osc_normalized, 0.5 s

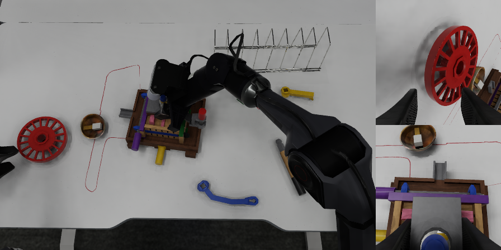R 383 64 107, 7 61 -79, 99 -13 0, 44. L 260 414 65, 57 -47 -67, 53 -41 74, 41. Camera -7 -10 853, 42 1 -91, 2 -100 -1

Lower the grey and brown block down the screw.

[0.023, 0.010, 0.051, 0.023, -0.021, -0.004, 1.00, 0.000, 0.000, 0.000, 0.000, 0.000, 0.000, 0.16]
